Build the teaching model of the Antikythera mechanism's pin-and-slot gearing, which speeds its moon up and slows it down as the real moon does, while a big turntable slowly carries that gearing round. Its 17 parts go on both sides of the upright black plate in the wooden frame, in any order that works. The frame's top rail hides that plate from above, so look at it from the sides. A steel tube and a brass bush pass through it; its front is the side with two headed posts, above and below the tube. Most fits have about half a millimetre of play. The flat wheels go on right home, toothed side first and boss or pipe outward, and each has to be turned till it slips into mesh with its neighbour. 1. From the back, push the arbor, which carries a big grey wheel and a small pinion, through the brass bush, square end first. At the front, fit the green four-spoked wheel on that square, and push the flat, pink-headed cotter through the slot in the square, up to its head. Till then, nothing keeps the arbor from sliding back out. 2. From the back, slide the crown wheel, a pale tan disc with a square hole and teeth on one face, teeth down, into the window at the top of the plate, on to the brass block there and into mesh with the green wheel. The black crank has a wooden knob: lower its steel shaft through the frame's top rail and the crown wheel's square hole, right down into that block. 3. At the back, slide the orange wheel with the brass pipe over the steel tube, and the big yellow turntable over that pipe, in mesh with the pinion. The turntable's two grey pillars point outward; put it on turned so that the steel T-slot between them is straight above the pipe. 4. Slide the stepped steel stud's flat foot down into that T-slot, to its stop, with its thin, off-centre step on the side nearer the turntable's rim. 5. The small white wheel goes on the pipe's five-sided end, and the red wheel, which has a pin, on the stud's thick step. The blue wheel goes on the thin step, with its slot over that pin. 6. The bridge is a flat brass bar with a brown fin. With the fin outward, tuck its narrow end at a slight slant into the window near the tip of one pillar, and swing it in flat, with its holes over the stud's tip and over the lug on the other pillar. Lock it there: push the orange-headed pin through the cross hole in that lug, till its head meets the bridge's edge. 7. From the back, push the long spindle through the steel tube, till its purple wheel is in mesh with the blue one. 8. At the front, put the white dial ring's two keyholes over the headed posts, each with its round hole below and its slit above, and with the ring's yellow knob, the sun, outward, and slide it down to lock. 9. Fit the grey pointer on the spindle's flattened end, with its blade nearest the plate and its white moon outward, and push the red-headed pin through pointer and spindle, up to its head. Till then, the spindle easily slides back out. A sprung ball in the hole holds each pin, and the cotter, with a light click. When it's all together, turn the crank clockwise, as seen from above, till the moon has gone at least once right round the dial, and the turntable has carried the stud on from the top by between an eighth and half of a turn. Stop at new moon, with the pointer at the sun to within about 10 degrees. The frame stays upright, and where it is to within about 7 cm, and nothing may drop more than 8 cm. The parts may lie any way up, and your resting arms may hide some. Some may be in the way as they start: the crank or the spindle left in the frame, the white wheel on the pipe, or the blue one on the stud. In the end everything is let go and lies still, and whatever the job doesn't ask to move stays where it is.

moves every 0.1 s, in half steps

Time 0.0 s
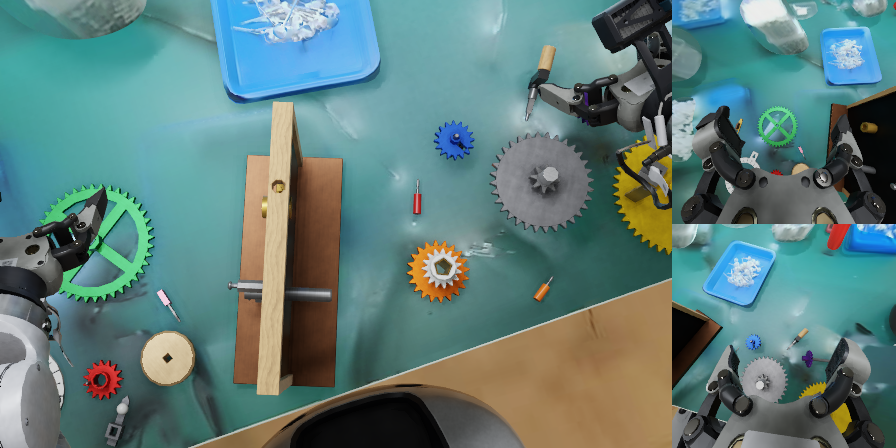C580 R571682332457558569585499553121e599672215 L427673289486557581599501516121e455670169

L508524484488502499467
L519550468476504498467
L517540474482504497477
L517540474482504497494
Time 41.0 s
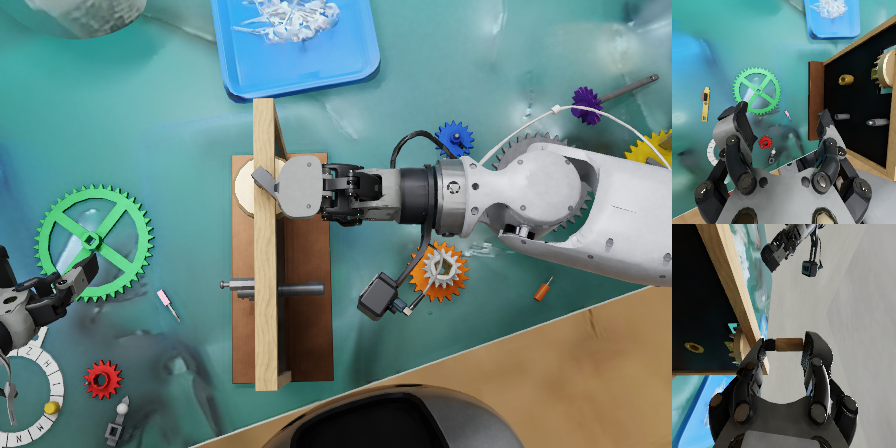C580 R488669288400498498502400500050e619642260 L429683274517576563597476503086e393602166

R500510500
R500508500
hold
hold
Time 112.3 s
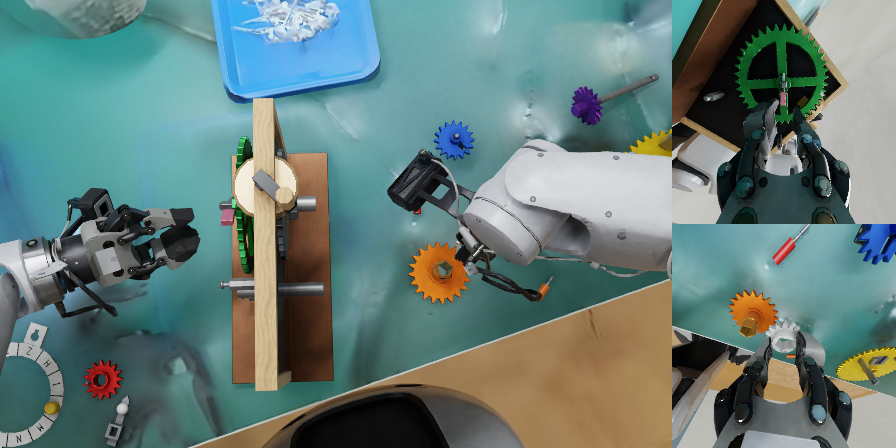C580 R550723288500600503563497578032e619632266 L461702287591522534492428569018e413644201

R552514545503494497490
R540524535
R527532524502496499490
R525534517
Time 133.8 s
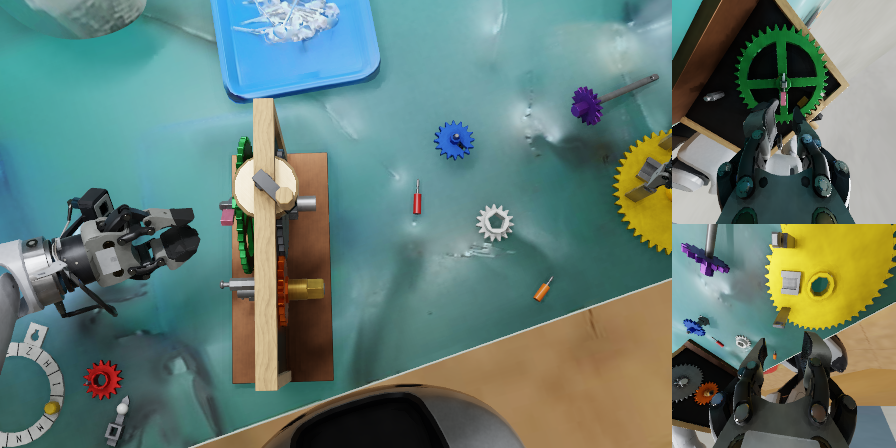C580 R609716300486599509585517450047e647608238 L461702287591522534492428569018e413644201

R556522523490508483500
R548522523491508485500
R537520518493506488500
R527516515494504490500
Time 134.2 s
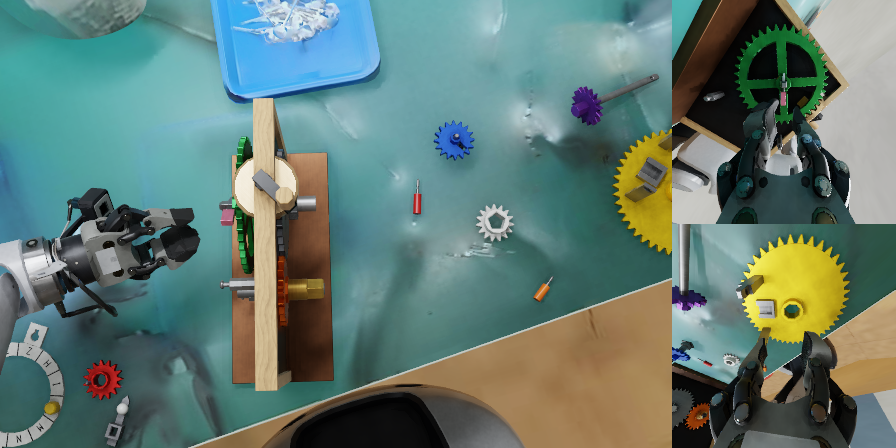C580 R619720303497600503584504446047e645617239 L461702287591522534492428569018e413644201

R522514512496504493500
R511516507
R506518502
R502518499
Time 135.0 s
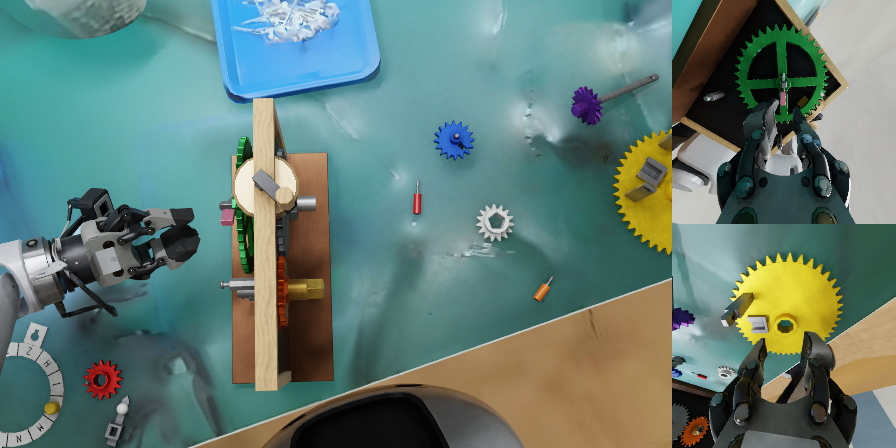C580 R623726305501600502583500444047e643623240 L461702287591522534492428569018e413644201

R502510499
R502504499
hold
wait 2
R499514498498500499500
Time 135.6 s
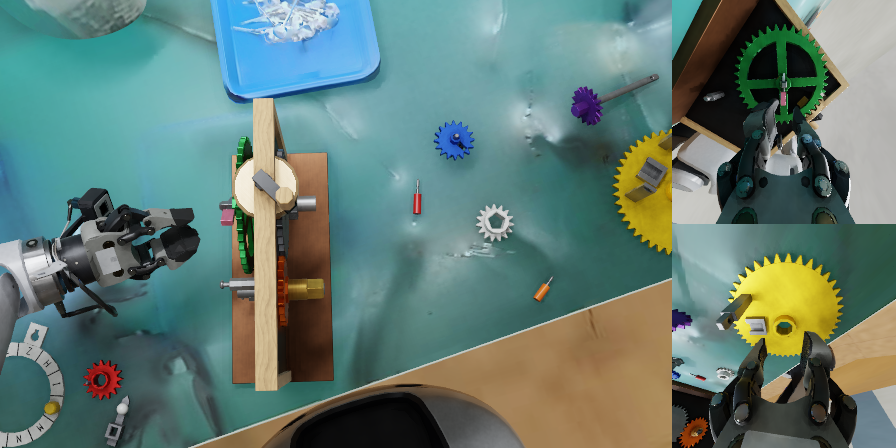C580 R623727305501600501583500444047e643624240 L461702287591522534492428569018e413644201

R498524499
R496526499
R498516499
R498514499
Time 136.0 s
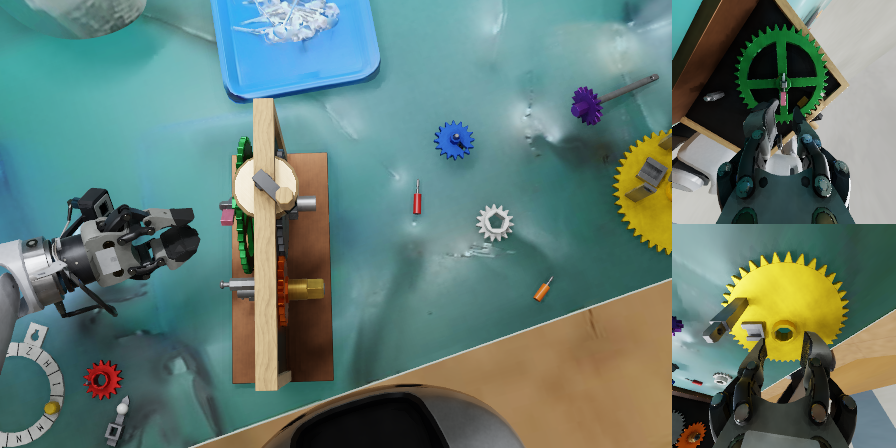C580 R623731305501600501583500444047e642627241 L461702287591522534492428569018e413644201

R500514500
R498514499
R500514500
R500514500
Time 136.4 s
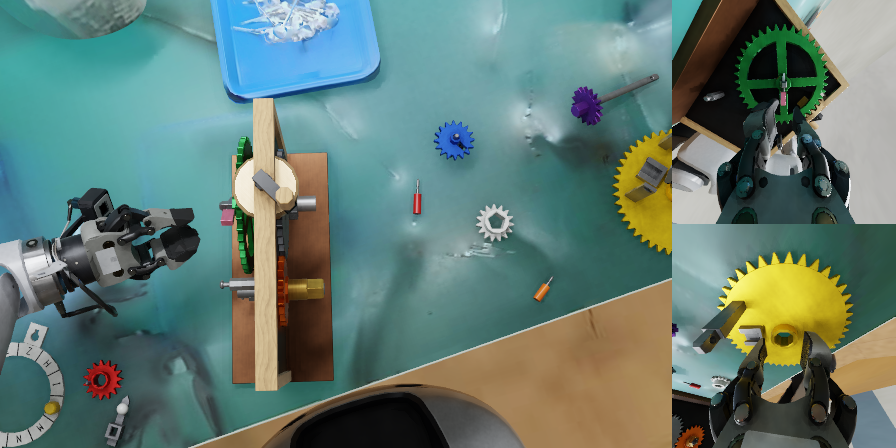C580 R623733305501600501583500444047e641628241 L461702287591522534492428569018e413644201

R500512500
R498508499
R498504499
hold
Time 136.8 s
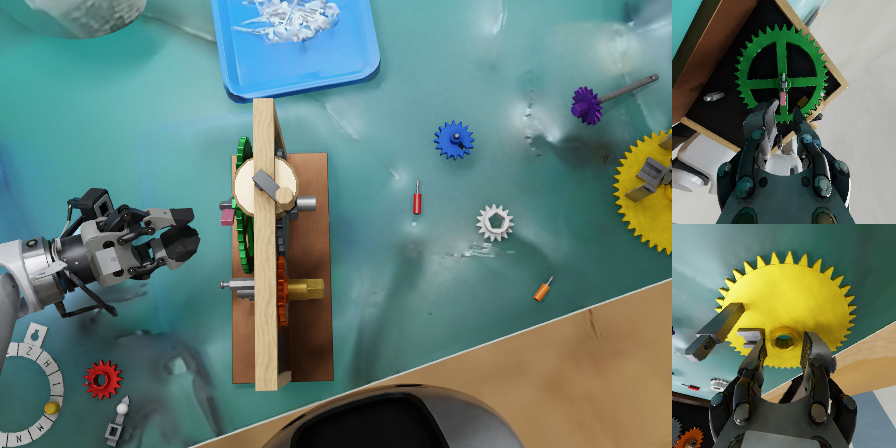C580 R623735305501600501583500444047e640629241 L461702287591522534492428569018e413644201

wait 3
R501500498
R501498498500500500460
R501498498500500500460
R502500501501500498464
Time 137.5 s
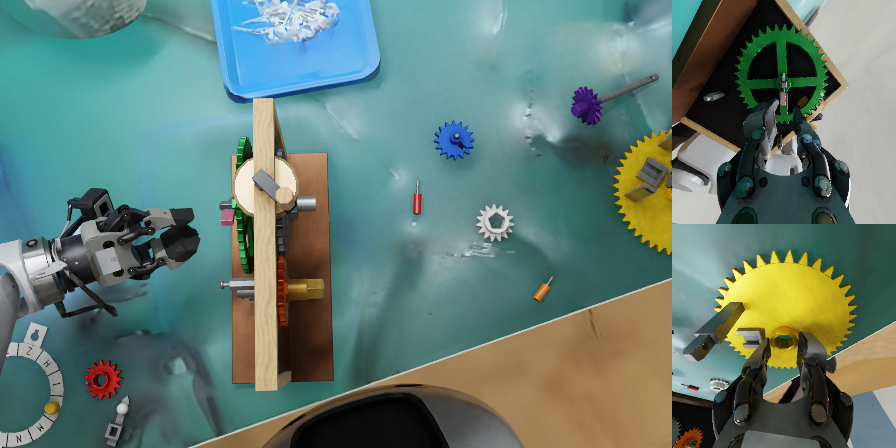C580 R622735305501600501583500444036e640629241 L461702287591522534492428569018e413644201

R502500501500502500464
R502500501500502500464
hold
hold
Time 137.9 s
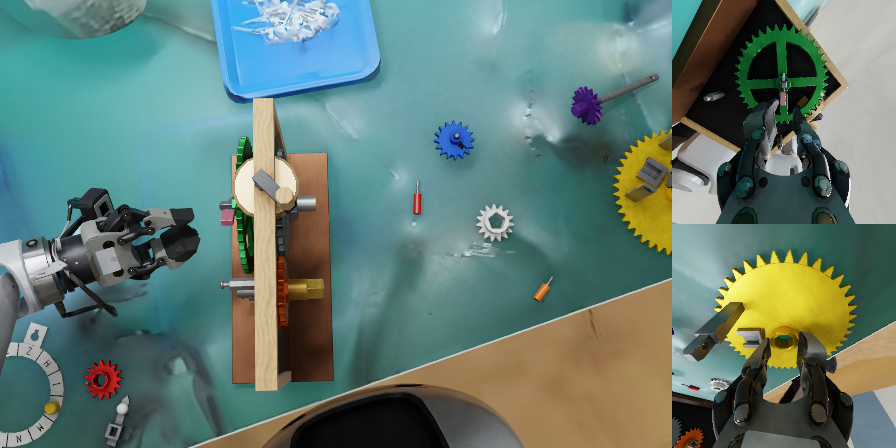C580 R622735305501600501583500444036e641629241 L461702287591522534492428569018e413644201

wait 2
R500474500
R500448500
R466428495505494514490
R436426485510490525490
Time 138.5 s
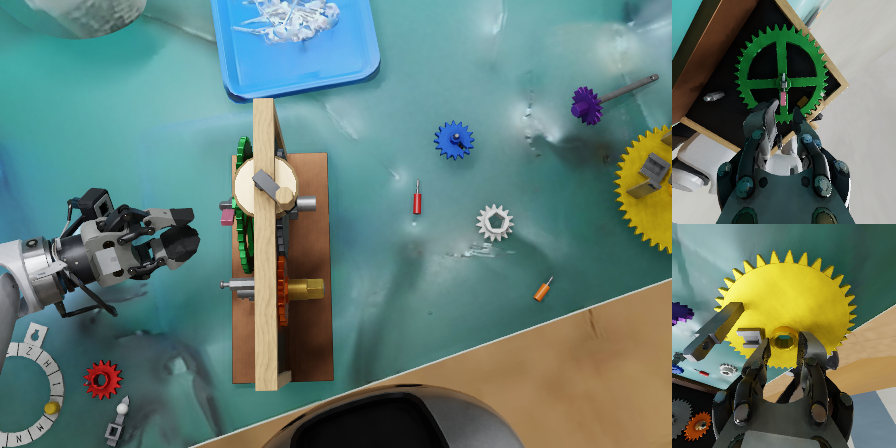C580 R617725303494600503583507445036e644622240 L461702287591522534492428569018e413644201

R428444477509488527490
R441460474507488522490
R446470478507490522490
R442470478507490522490
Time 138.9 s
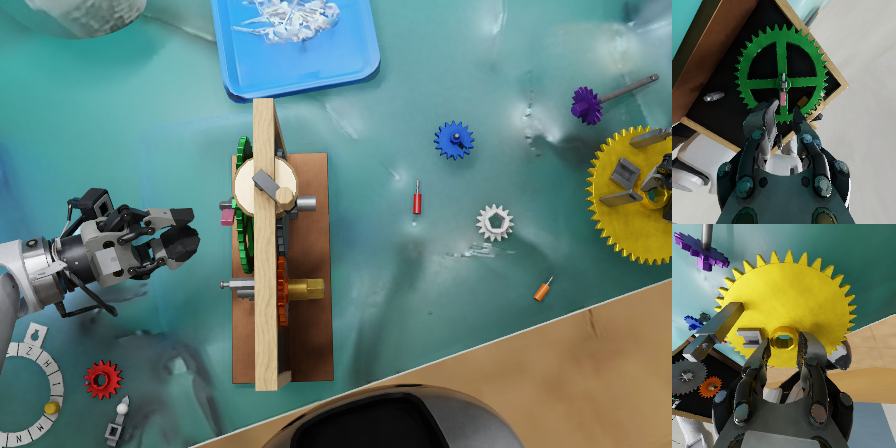C580 R604718299475597508584525451036e647610238 L461702287591522534492428569018e413644201

R440472476507490522490
R442478477507490522490
R442480477507492522490
R436480475506492524490
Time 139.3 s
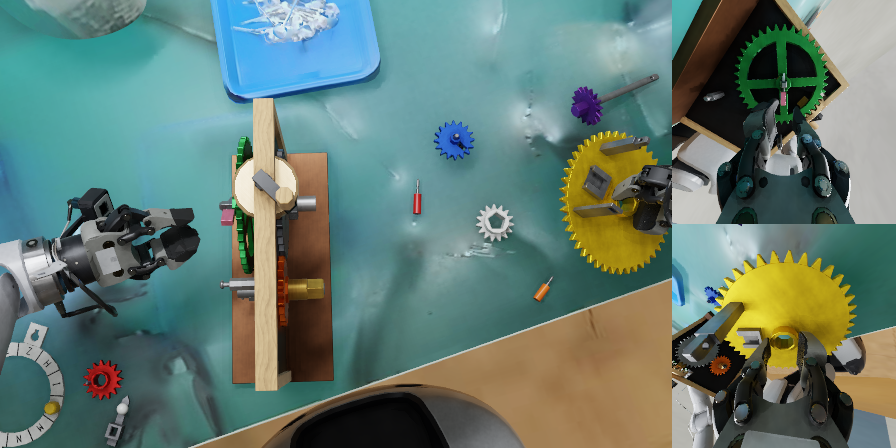C580 R592714296459590511580542458036e647605238 L461702287591522534492428569018e413644201

R439480474507490522490
R438482476506490524490
R434484474506490526490
R438486476504492524490
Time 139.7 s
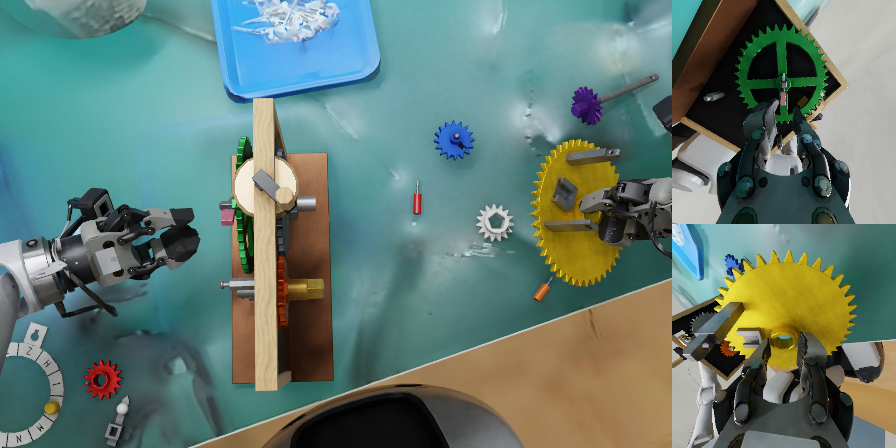C580 R580710291444582512575557465036e647604238 L461702287591522534492428569018e413644201

R434488474506492524490
R428486475507490527490
R434488474506492524490
R434488474506492524490
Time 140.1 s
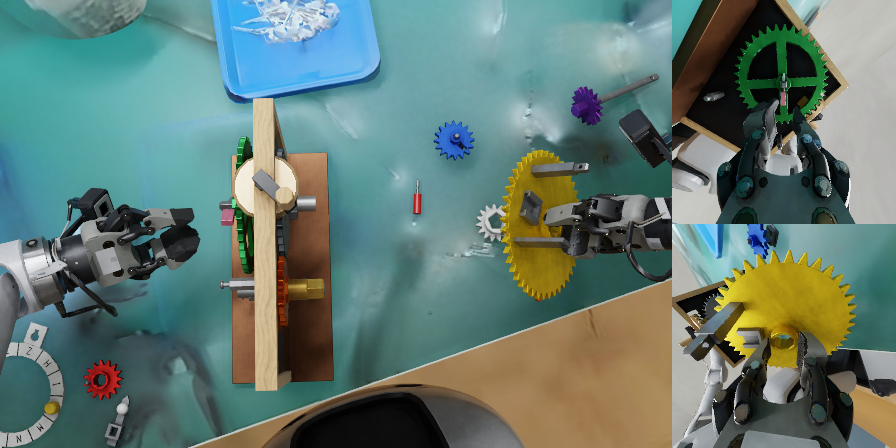C580 R567708288430571513566570472036e647608238 L461702287591522534492428569018e413644201

R430488473507490527490
R434490474506490526490
R434492476506492526490
R429492477507492529490
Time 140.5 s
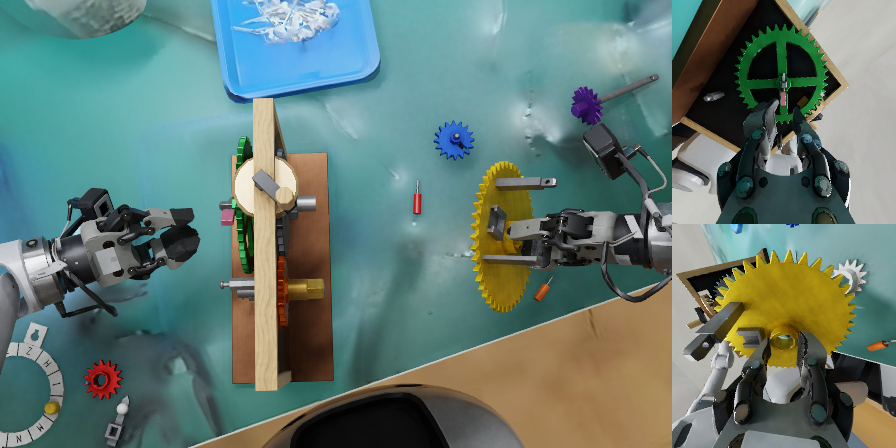C580 R555707283418557512554582480036e646617237 L461702287591522534492428569018e413644201

R434492476506492526490
R434494476506492524490
R429492477507490527490
R433492478506492526490e480570480
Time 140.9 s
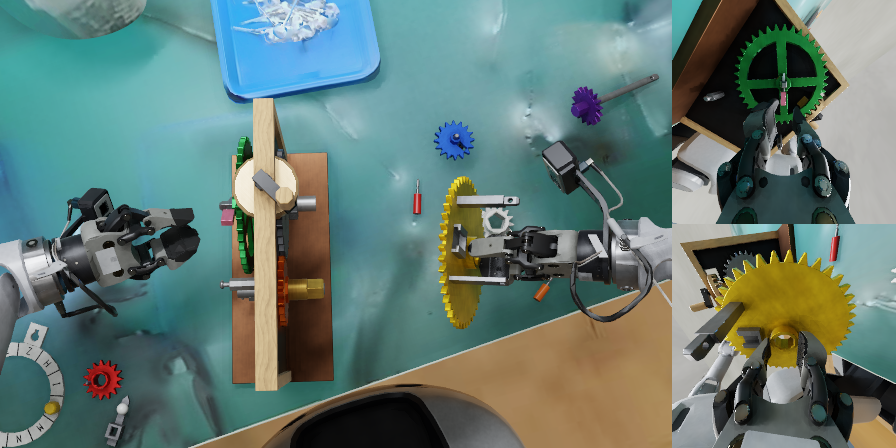C580 R542707279410542508541590487036e643628235 L461702287591522534492428569018e413644201

R433494480507492527490e473576478
R429494479509492529490
R433496480506492526490
R432496482506492526490
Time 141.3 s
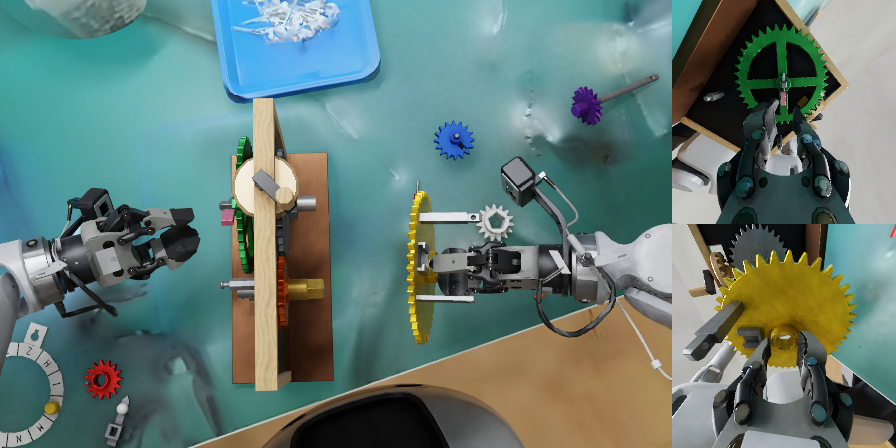C580 R530707275403526505525596493036e637642231 L461702287591522534492428569018e413644201

R428498481509492529490
R431498480507492527490
R434498485506494524490
R439496488507494520490
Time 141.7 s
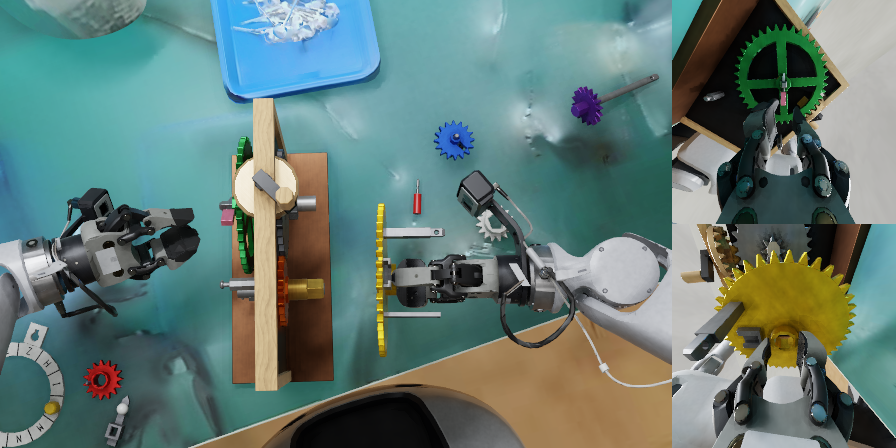C580 R518709271400510501510600498036e628654230 L461702287591522534492428569018e413644201

R445496488506494518490
R455494490504496516490
R466494495503498511490
R472492497502498507490
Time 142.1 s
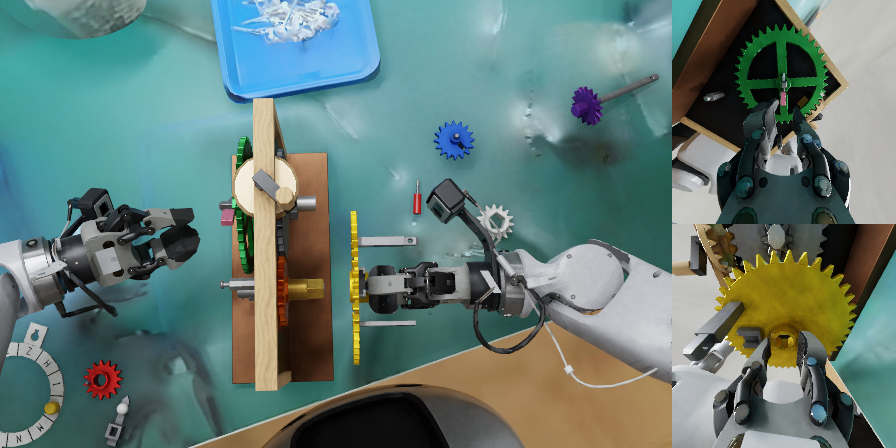C580 R511709269400502499502600500036e621660230 L461702287591522534492428569018e413644201

R478492498
R479492501
R482492499
R482492499
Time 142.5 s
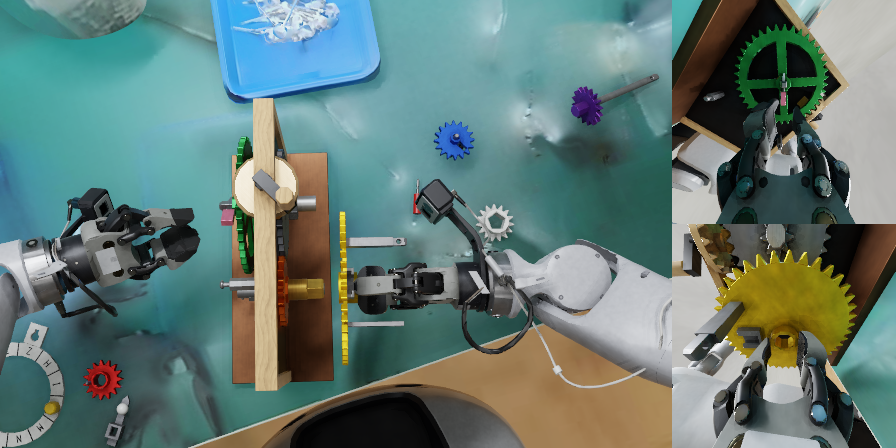C580 R507709269400501499501600501036e619661230 L461702287591522534492428569018e413644201

R482490499e487510495
R482490499e485512494
R487490503
R494492500
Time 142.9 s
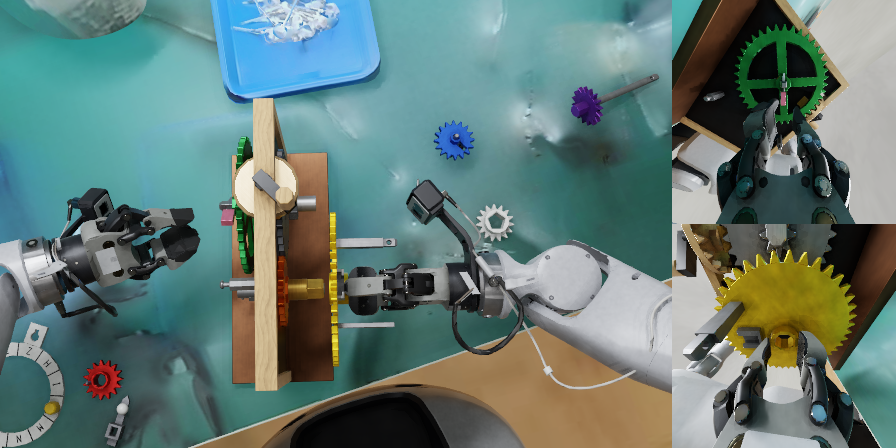C580 R505709269400501499501600501036e617662229 L461702287591522534492428569018e413644201

R498494501
R498494501
R498492501
R498492501
R498492501
R498492501
R498492501
R498492501
R498492501
R498492501
R498496501
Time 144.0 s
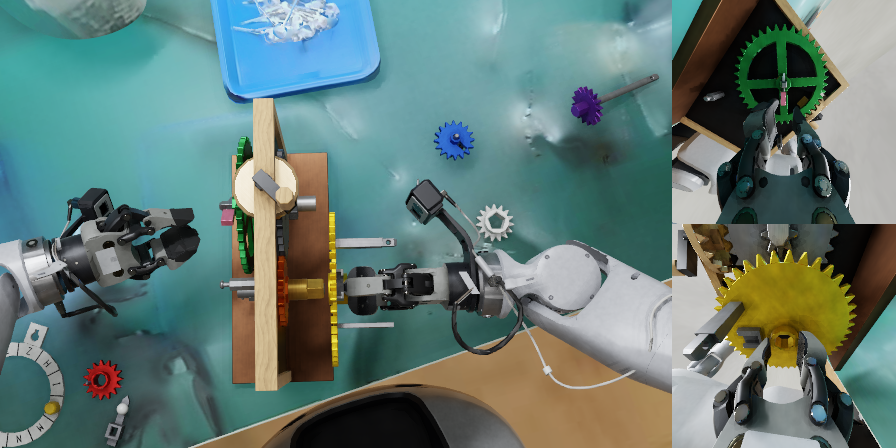C580 R505709269400501499501600501036e617663229 L461702287591522534492428569018e413644201

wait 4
R500498500
hold
hold
hold
R496498499
R494500500
R490500499
R488500499
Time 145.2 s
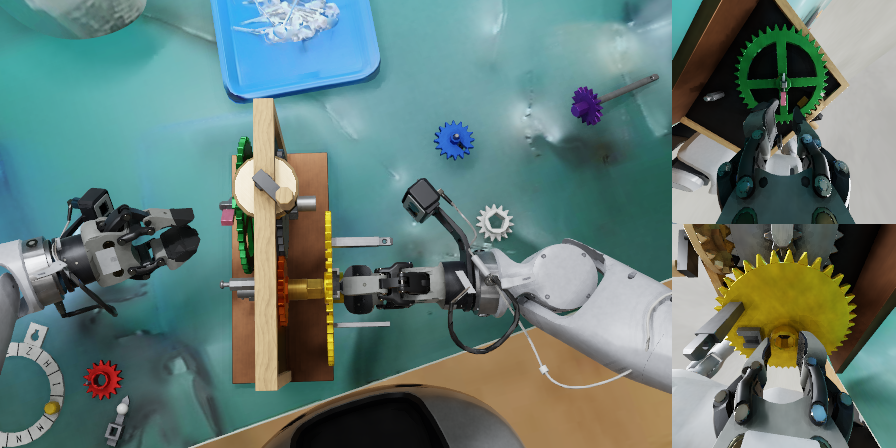C580 R503708269400500499500600501036e616663229 L461702287591522534492428569018e413644201

R488502497
R488502497
R492502498
hold
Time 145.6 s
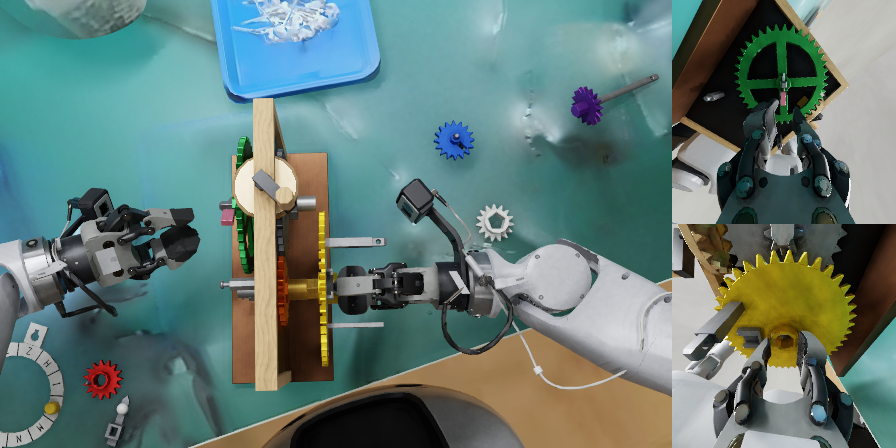C580 R502708269400500499500600501036e615664229 L461702287591522534492428569018e413644201

hold
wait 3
R494502498
R488500499
R490500499
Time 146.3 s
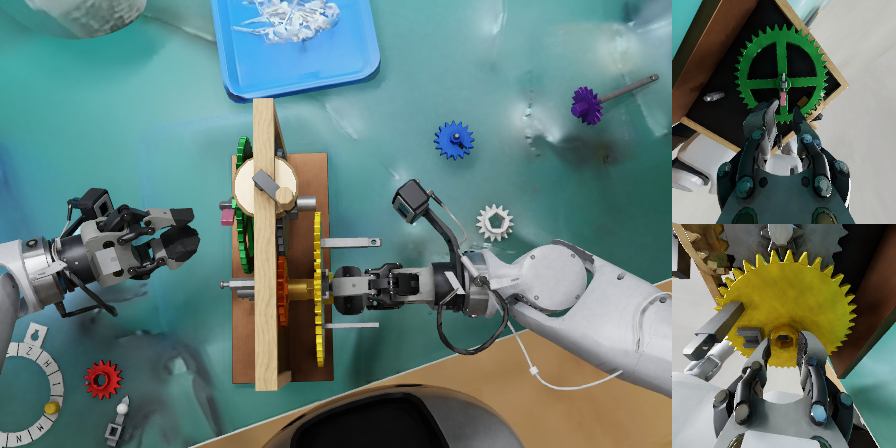C580 R500708269400500499500600501036e615664229 L461702287591522534492428569018e413644201

R494500500
R494502500
R490500499
R490500497
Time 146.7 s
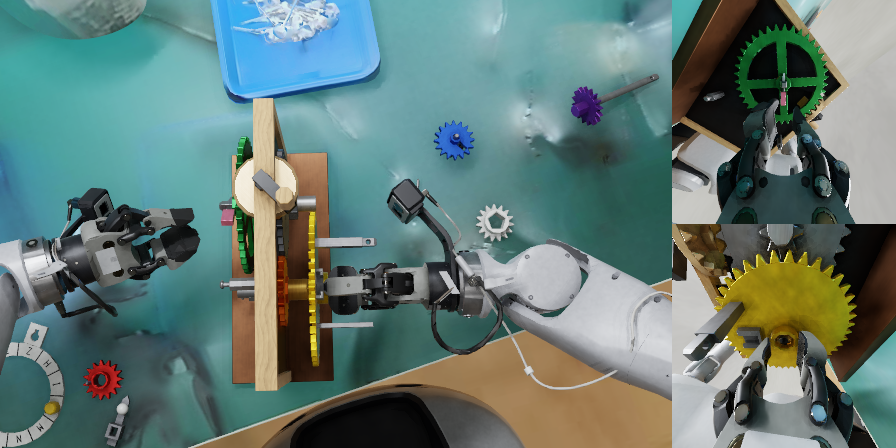C580 R499708269400500499500600501036e614664230 L461702287591522534492428569018e413644201

R490500497
R490500499
R494500498
hold
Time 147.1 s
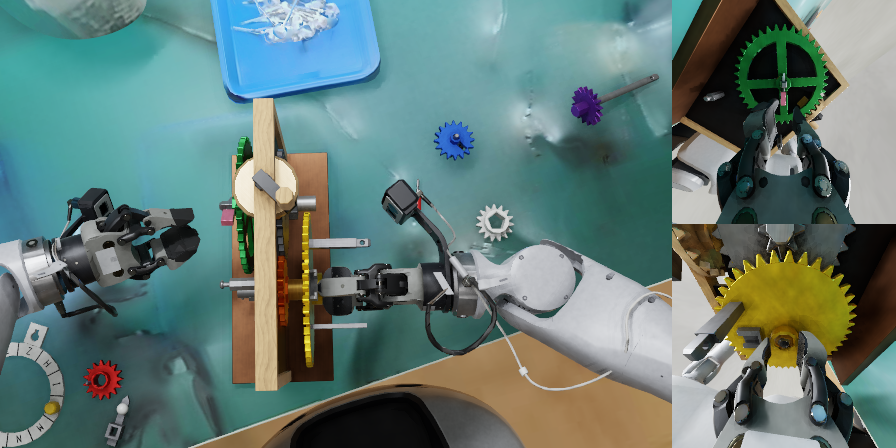C580 R497708268400500499500600501036e613665230 L461702287591522534492428569018e413644201

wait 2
R492502500
R485502500
R485500500
R490500499
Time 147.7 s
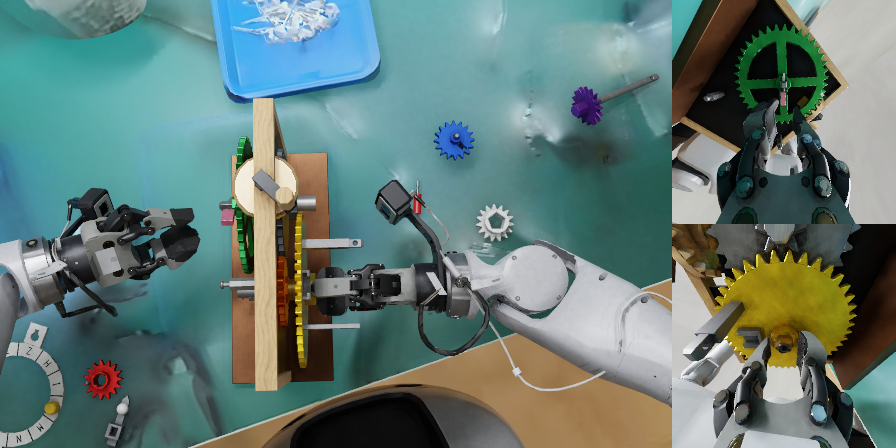C580 R495708268400500499500600501036e611666230 L461702287591522534492428569018e413644201

R492500500
R490500499
R490500499
R490500499
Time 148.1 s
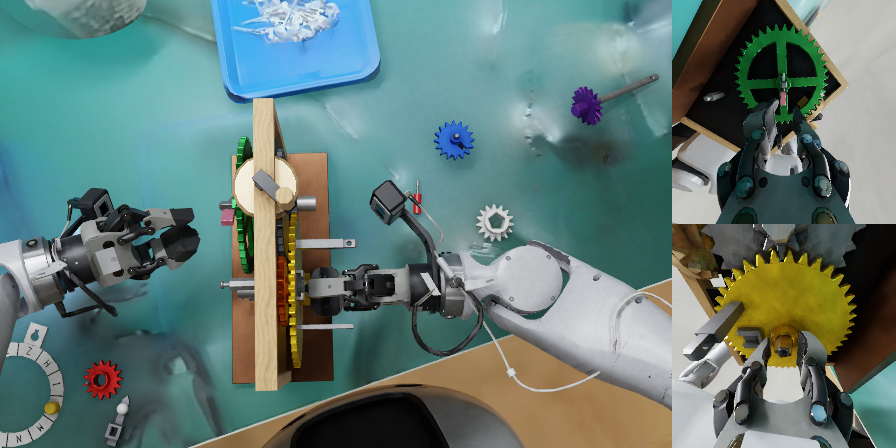C580 R493708268400500499500600501036e610666230 L461702287591522534492428569018e413644201

R490500499
R494500500
hold
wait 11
R498502501500500500514
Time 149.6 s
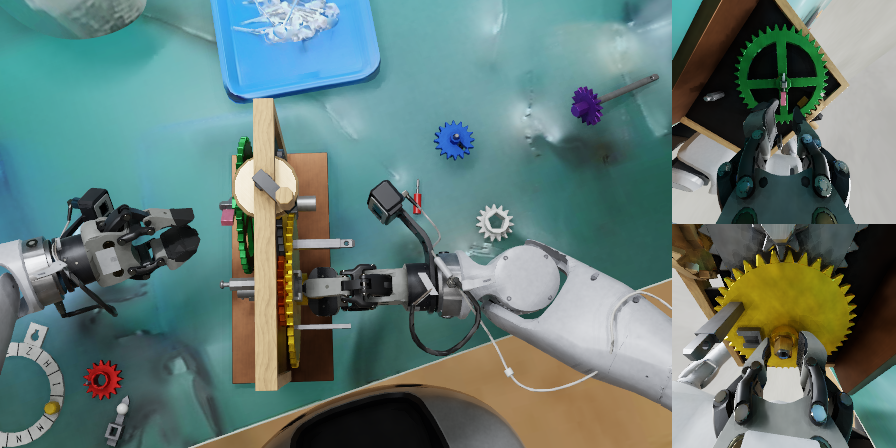C580 R493708268400500498500600501036e610666230 L461702287591522534492428569018e413644201

R498502501500500500509
R498502499500500500507
R502504499
R529506499
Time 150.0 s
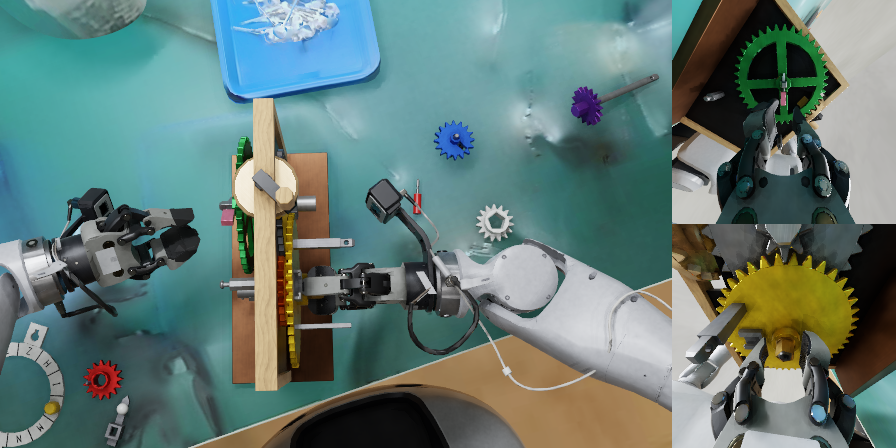C580 R493707269400499498499600502044e610666230 L461702287591522534492428569018e413644201

R554506500
R571510514504496486500
R573512528509490473500
R551506528509492480500
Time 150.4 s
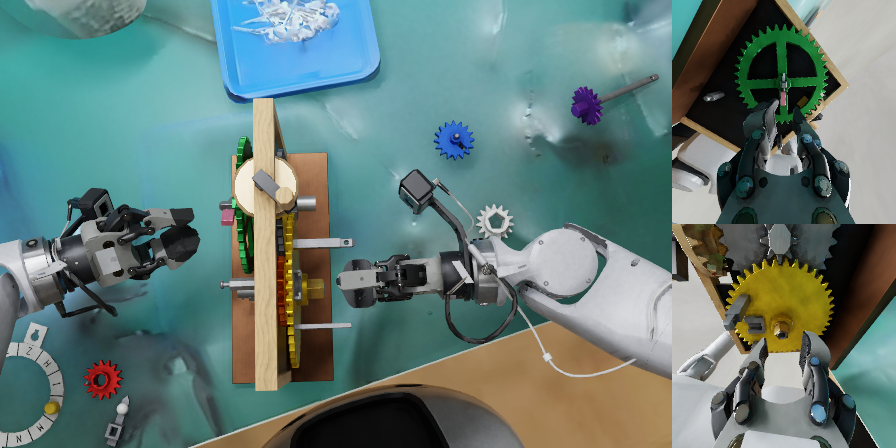C580 R504708271401509495509600505044e618661233 L461702287591522534492428569018e413644201

R537504532512492478500
R535508534514488471500
R537504547517486465481
R537504549517486465481
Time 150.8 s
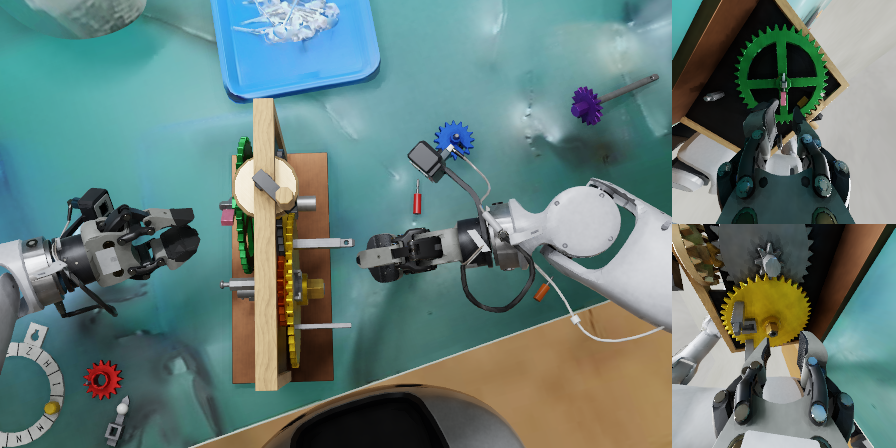C580 R511710279405530488528595516033e622656239 L461702287591522534492428569018e413644201

R535502546517486467488
R536504545515486465500e502480532
R533504546515486465500e496484532
R532500550517486467500
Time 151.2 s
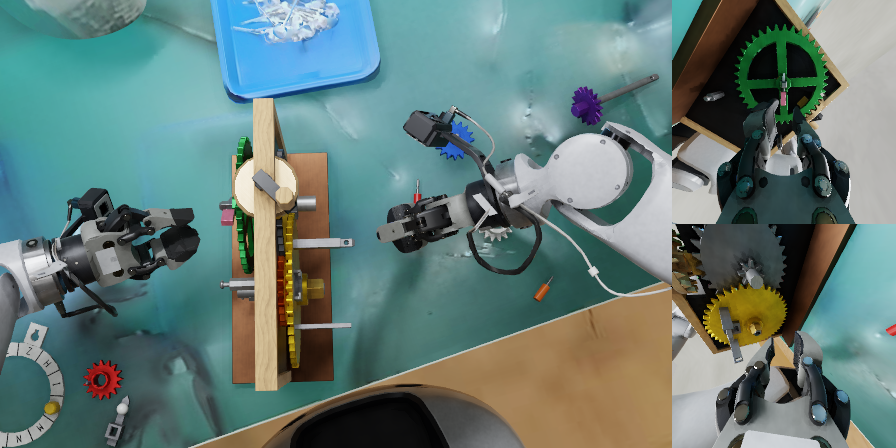C580 R518711287417553483548583529026e622651245 L461702287591522534492428569018e413644201

R532500550517486467500
R533502548517486467500
R533502548515488467500
R535504548515488465500
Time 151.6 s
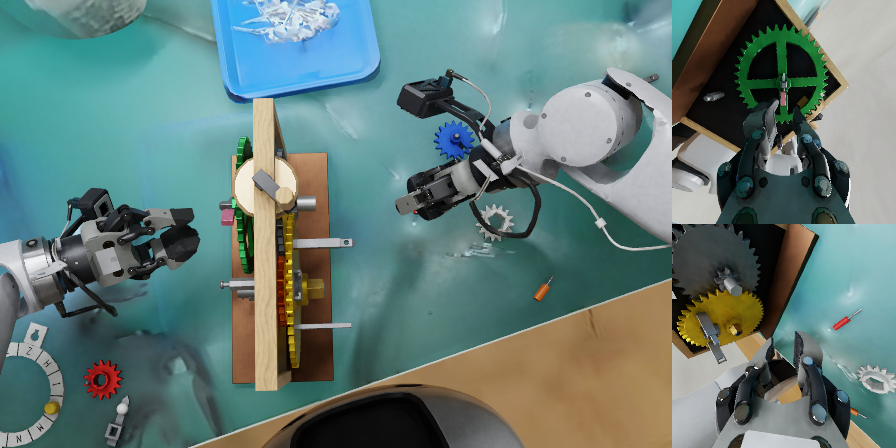C580 R525712296434573483562566543026e620647253 L461702287591522534492428569018e413644201

R533504548515486465500
R531502547515486467500
R531502547515488467500
R531502547515488467500
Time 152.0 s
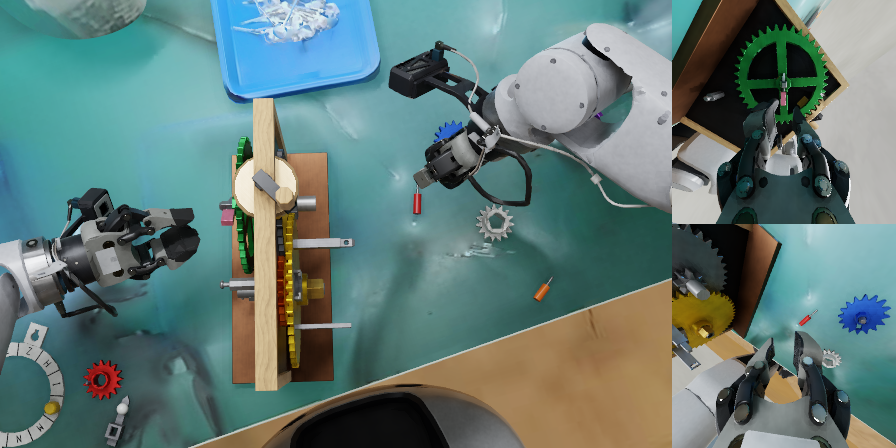C580 R531712305456589486570544556026e615644261 L461702287591522534492428569018e413644201

R530504545515486467500
R530502545515486467500
R531504545515486467500
R531504545515488467500
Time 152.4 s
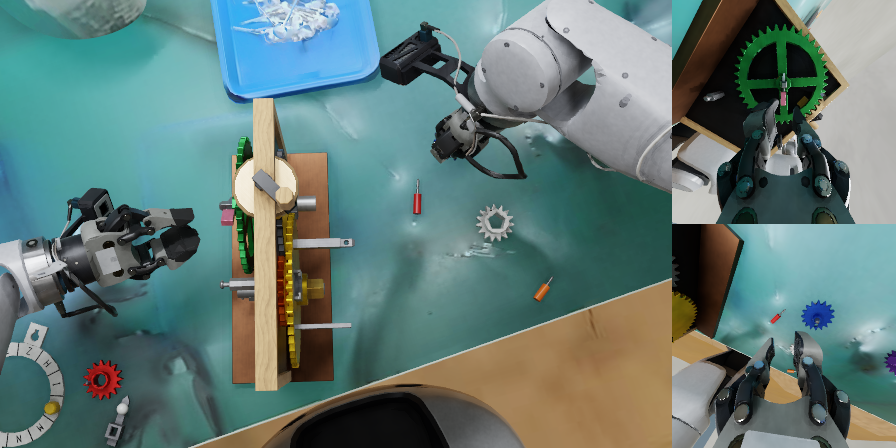C580 R538713314479598493572520567026e609640267 L461702287591522534492428569018e413644201

R529506541514488469500e470468536
R522508533511490474500e475466533
R523508531510492478500
R515506521506496485500
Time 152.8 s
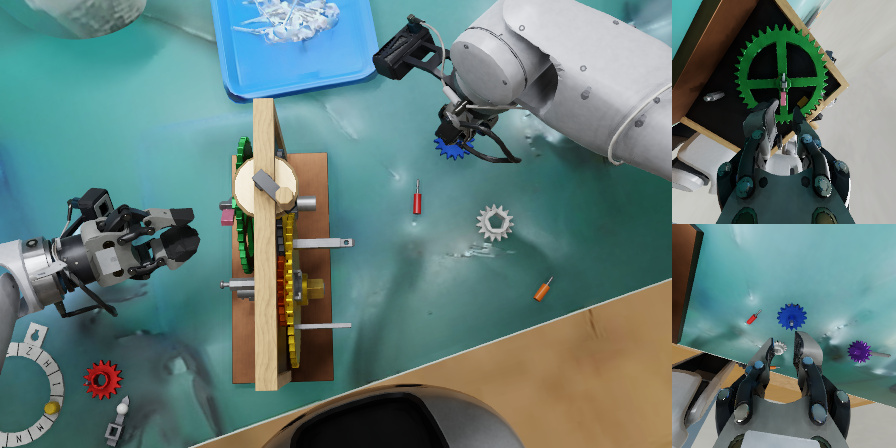C580 R542714320495600500569503573026e604636273 L461702287591522534492428569018e413644201

R508512508502498492500
R507516504e496486509
R508518502e497484510
R511514505501500496500
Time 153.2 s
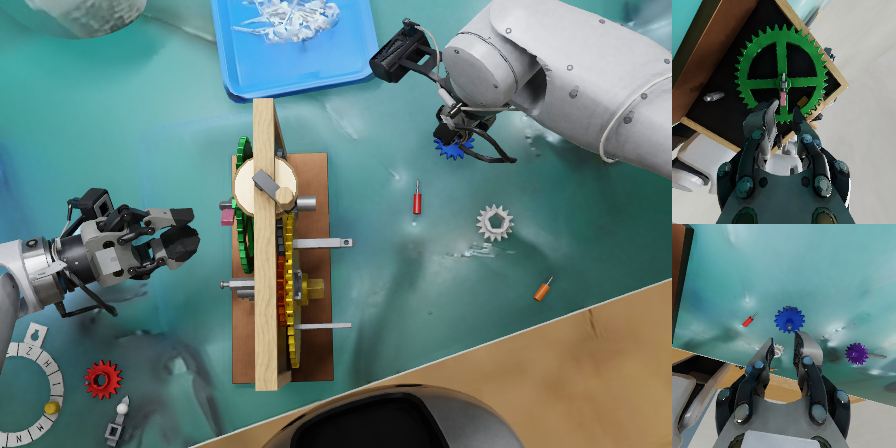C580 R542717321497600501568501574026e603634274 L461702287591522534492428569018e413644201

R511514505
R508516502501500496500
R506518502
R504514499e496488507
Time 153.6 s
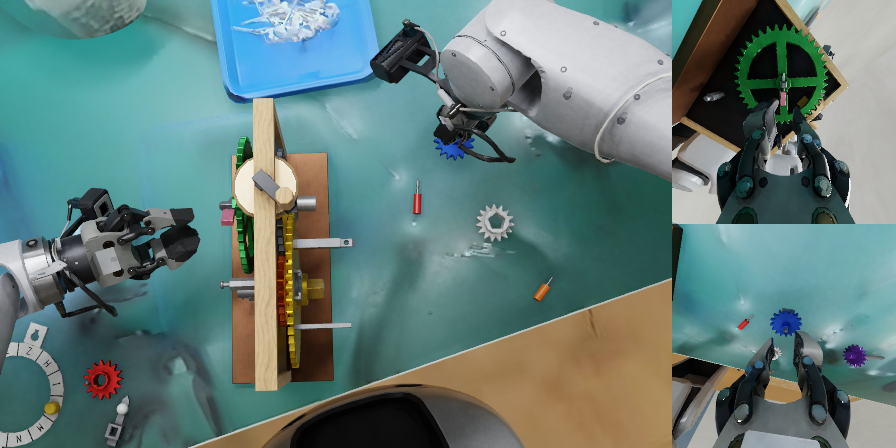C580 R542719322498600502568500574026e602634274 L461702287591522534492428569018e413644201

R507508498e498486508
R510500503
R508500502
R504502499
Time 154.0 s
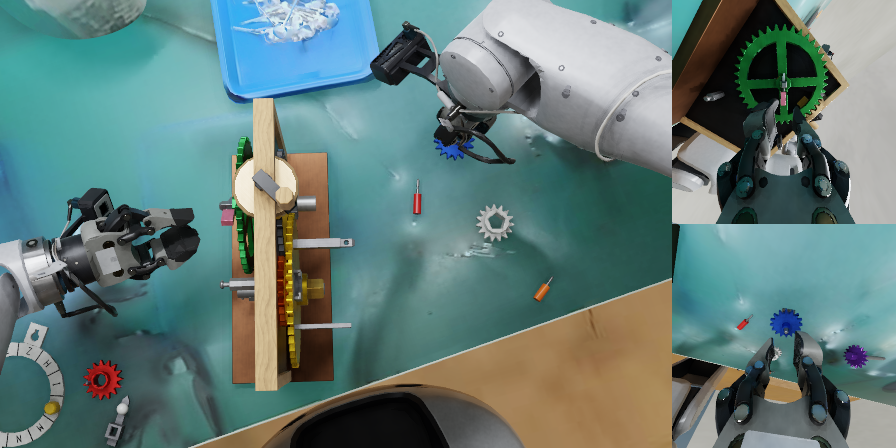C580 R543719322499600502567500574026e602633275 L461702287591522534492428569018e413644201

R504502499
hold
hold
R502514501
R502526501
